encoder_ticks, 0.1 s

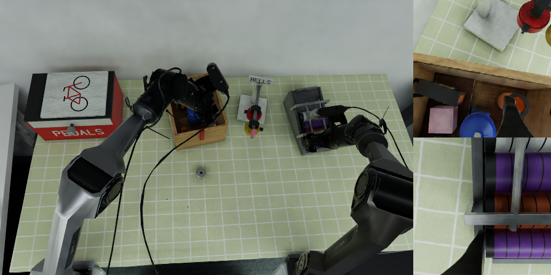R joints -22 107 -60 18 34 -44, 365 -409 49, 29 4 -96, 14 -99 0, 84. L joints -36 131 -124 -20 60 41, 435 -76 149, 19 -49 -85, -93 -36 0, 36. Camera -1 -7 909, 41 -6 -91, -5 -100 4
1793,3260,1360,2247,2437,1551,84,1641,3543,635,1820,2736,2509,36

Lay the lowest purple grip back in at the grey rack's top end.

1792,3251,1358,2237,2452,1561,70,1641,3543,635,1820,2736,2509,35
